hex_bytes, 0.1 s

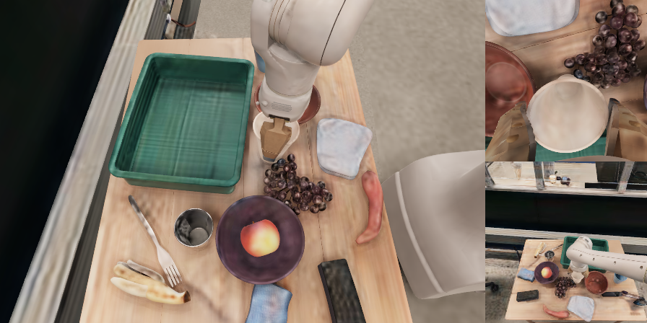R 67 534 343, 0 100 0, -24 0 -97, 93. Camera 623, 0 89 46, 100 0 0

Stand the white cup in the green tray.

7FA7FD7788008008005F1
